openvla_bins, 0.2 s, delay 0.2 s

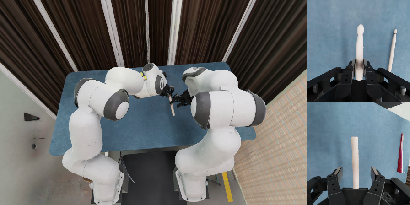R 142 13 1153, -62 46 64, -78 -28 -56, 58. L 108 -52 1211, 43 44 79, 90 -30 -32, 14. Camera 1135, -1 -52 -86

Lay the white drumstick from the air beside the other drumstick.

126 130 131 128 128 128 175 128 128 128 128 128 128 0
